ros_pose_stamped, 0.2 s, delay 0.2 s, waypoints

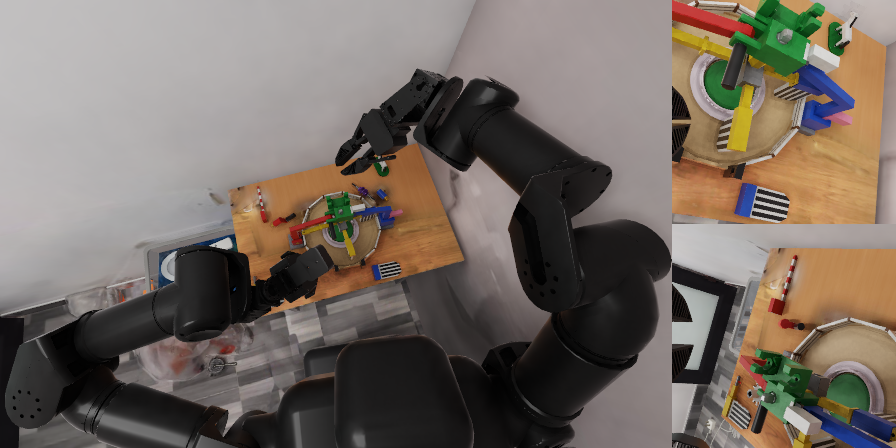R 489 -9 303, -8 64 -77, -93 -33 -18, 14. L 317 71 185, 38 -49 -78, -90 -39 -20, 2. Camera 163 52 908, 31 -4 -95, -15 -99 -1
right_pose: {position: {x: 0.4887, y: -0.0091, z: 0.3031}, orientation: {x: -0.785, y: 0.517, z: 0.221, w: 0.259}}
right_gripper: {position: 0.0142}
left_pose: {position: {x: 0.3173, y: 0.0713, z: 0.1847}, orientation: {x: 0.771, y: -0.543, z: 0.317, w: 0.096}}
left_gripper: {position: 0.0022}

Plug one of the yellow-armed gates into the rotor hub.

right_pose: {position: {x: 0.4889, y: -0.0090, z: 0.3036}, orientation: {x: -0.785, y: 0.518, z: 0.220, w: 0.258}}
right_gripper: {position: 0.0151}
left_pose: {position: {x: 0.3188, y: 0.0683, z: 0.1746}, orientation: {x: 0.791, y: -0.509, z: 0.320, w: 0.109}}
left_gripper: {position: 0.0011}
